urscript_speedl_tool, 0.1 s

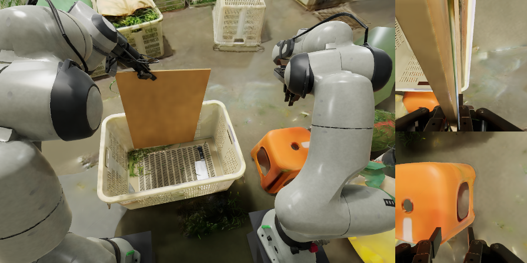R 485 810 713, 4 95 -31, -14 31 94, 40. L -194 602 674, 52 85 13, -22 -1 97, 10. Camera 1205, 0 84 54, 100 0 0

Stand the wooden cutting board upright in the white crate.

speedl(in_tool([0.000, 0.000, 0.000, 0.00, 0.00, 0.00]), a=5) # right
rq_move(139) # right
speedl(in_tool([0.119, 0.031, -0.031, 0.05, -0.20, -0.04]), a=5) # left
rq_move(255) # left
